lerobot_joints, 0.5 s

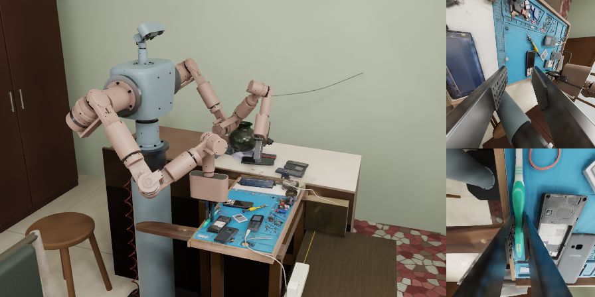R joints -49 77 47 -97 40 116 -40, 376 -208 17, 0 1 -100, 100 -1 0, 11. L joints -124 -95 112 -103 -45 110 -53, 468 134 153, 4 -61 -79, 6 -79 62, 35. Camera 948 -1612 858, -32 88 -34, 94 35 0
{"right_j1.pos": -49.0, "right_j2.pos": 76.9, "right_j3.pos": 47.5, "right_j4.pos": -96.6, "right_j5.pos": 40.1, "right_j6.pos": 116.2, "right_j7.pos": -39.5, "right_grip.pos": 13, "left_j1.pos": -124.4, "left_j2.pos": -95.3, "left_j3.pos": 111.7, "left_j4.pos": -103.1, "left_j5.pos": -44.8, "left_j6.pos": 109.8, "left_j7.pos": -52.6, "left_grip.pos": 42}

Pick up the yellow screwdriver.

{"right_j1.pos": -49.0, "right_j2.pos": 76.8, "right_j3.pos": 47.5, "right_j4.pos": -96.5, "right_j5.pos": 40.0, "right_j6.pos": 116.2, "right_j7.pos": -39.5, "right_grip.pos": 32, "left_j1.pos": -124.4, "left_j2.pos": -95.3, "left_j3.pos": 111.7, "left_j4.pos": -103.1, "left_j5.pos": -44.8, "left_j6.pos": 109.8, "left_j7.pos": -52.6, "left_grip.pos": 41}
